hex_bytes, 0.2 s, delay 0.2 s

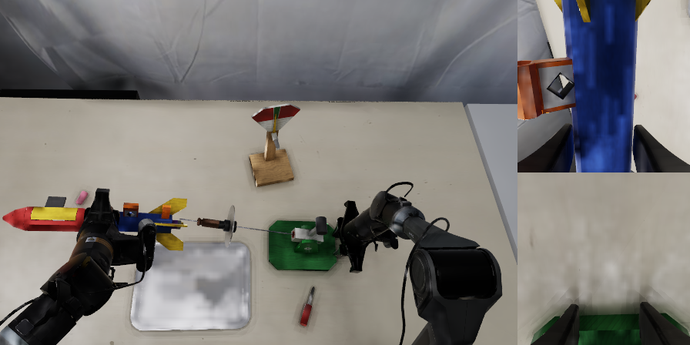R 234 909 308, -24 97 1, -3 0 -100, 40. L -250 689 270, -21 71 67, -15 66 -74, 39. Camera 926, 4 88 48, 100 -4 0

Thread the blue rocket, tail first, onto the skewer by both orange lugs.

80080080080080080097377386693E8337C7837FFF
